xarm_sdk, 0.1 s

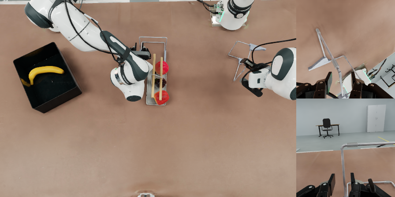R 207 -26 84, -98 5 -21, 5 100 -1, 34. L 360 506 142, -71 -12 -70, -34 -81 48, 40. Camera 869 35 1044, -34 -1 -94, 0 100 -1
right.set_servo_cartesian([207.4, -26.1, 83.7, -178.4, -77.9, 175.6])
right.set_gripper_position(324)
left.set_servo_cartesian([359.6, 506.2, 141.7, 145.2, 32.0, -43.0])
left.set_gripper_position(384)

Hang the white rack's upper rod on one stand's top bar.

right.set_servo_cartesian([256.2, -29.6, 96.8, -178.1, -73.7, 174.9])
left.set_servo_cartesian([359.6, 506.1, 141.7, 145.2, 32.0, -43.1])
left.set_gripper_position(383)
